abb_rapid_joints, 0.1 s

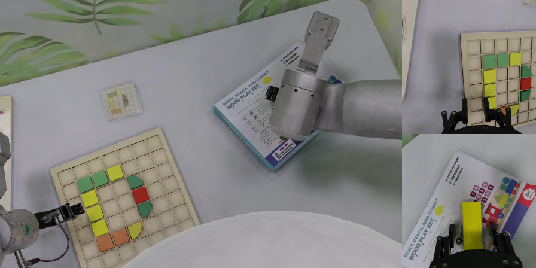R joints 66 49 -98 -104 133 -16 -74, 434 -243 67, 39 -27 -88, -57 -82 0, 52. L joints -2 46 23 -116 -120 48 68, 332 204 60, 23 -23 -94, 11 -96 26, 23. Camera 108 23 904, 34 -10 -94, -27 -96 0
T_ROB_R: MoveAbsJ [66.1,48.9,-98.4,-104.4,132.8,-15.9,-73.7], vmax, fine, tool0;
T_ROB_R: g_MoveTo 52.4;
T_ROB_L: MoveAbsJ [-1.8,46.2,22.9,-116.3,-120.2,47.8,68.1], vmax, fine, tool0;
T_ROB_L: g_MoveTo 23.3;

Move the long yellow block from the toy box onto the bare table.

T_ROB_R: MoveAbsJ [65.4,48.4,-98.6,-103.8,132.6,-16.6,-73.3], vmax, fine, tool0;
T_ROB_R: g_MoveTo 52.6;
T_ROB_L: g_MoveTo 23.0;
